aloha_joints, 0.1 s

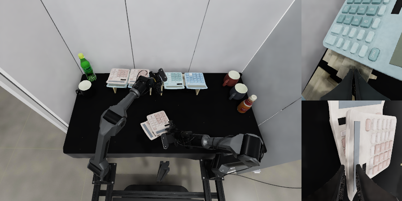R joints 61 82 -31 -60 20 5, 198 -62 54, 49 36 -80, 78 24 58, 14. L joints -34 125 -114 -5 40 42, 494 -33 132, 51 -44 -74, -85 -40 -35, 0. Camera -128 41 985, 50 -1 -87, -3 -100 -1
[-0.598, 2.180, -1.984, -0.095, 0.694, 0.731, 0.00, 1.066, 1.425, -0.549, -1.053, 0.353, 0.080, 0.14]

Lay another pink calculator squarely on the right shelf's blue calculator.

[-0.596, 2.192, -1.972, -0.096, 0.702, 0.731, 0.00, 1.077, 1.352, -0.614, -0.826, 0.445, -0.169, 0.00]
